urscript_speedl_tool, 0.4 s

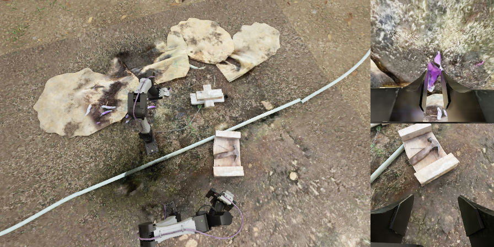R 200 1137 2, 45 43 78, 86 1 -51, 86. L -221 1284 635, 27 96 -4, -2 -4 -100, 24. Camera 1512, 0 94 33, 100 0 0

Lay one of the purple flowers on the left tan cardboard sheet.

speedl(in_tool([0.000, 0.000, 0.000, 0.00, 0.00, 0.00]), a=5) # right
rq_move(0) # right
speedl(in_tool([0.076, -0.212, 0.012, 0.38, 0.28, -0.81]), a=5) # left
rq_move(255) # left
